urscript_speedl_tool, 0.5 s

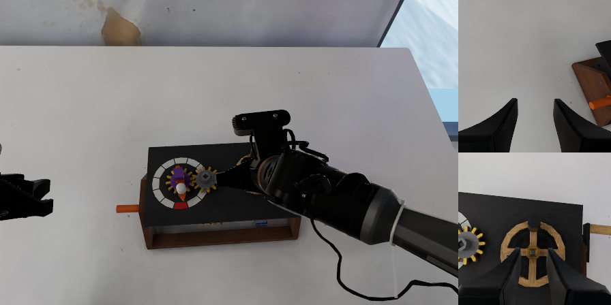R 66 512 280, -7 84 53, 99 -1 15, 27. L -311 486 234, 14 75 65, 98 0 -20, 39. Camera 683, 2 85 52, 100 -2 0

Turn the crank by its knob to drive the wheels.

speedl(in_tool([-0.002, 0.001, -0.003, 0.00, 0.00, 0.00]), a=5) # right
rq_move(184) # right
speedl(in_tool([0.000, 0.000, 0.000, 0.00, 0.00, 0.00]), a=5) # left
rq_move(152) # left
